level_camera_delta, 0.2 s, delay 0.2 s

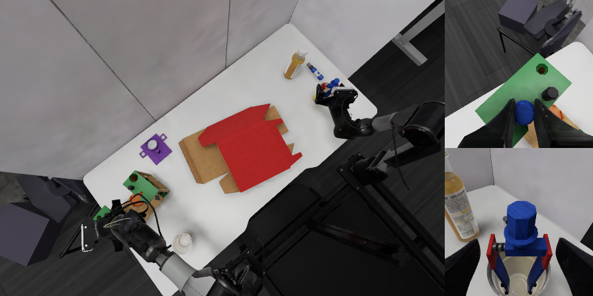R 441 833 417, -1 34 94, 100 0 1, 84. L -344 741 -100, -56 82 -8, -14 0 99, 19. Camera 948, 1 98 20, 100 -1 0

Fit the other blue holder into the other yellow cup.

R498484471500499500501 L508498509500500499481
